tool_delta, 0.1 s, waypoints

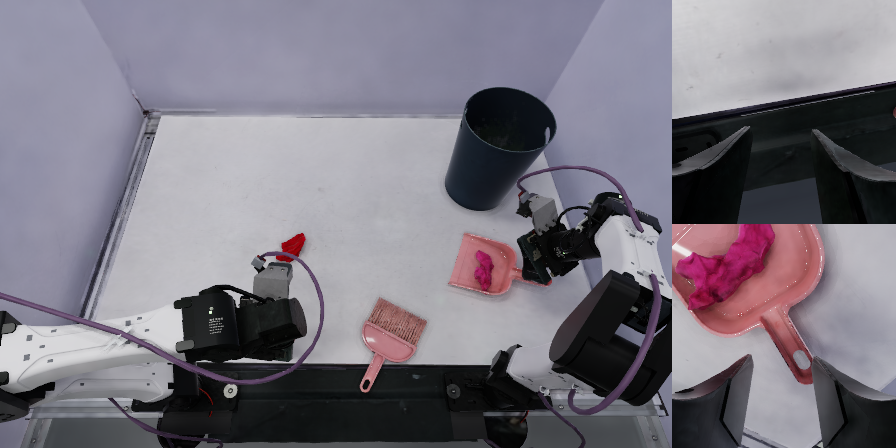R 420 761 343, -25 91 32, 84 4 54, 48. L -114 739 182, 16 91 39, 98 -11 -15, 47. Camera 845, 0 86 51, 100 0 0

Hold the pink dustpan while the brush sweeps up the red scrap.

R503505489511508475501 L491550506499520509501
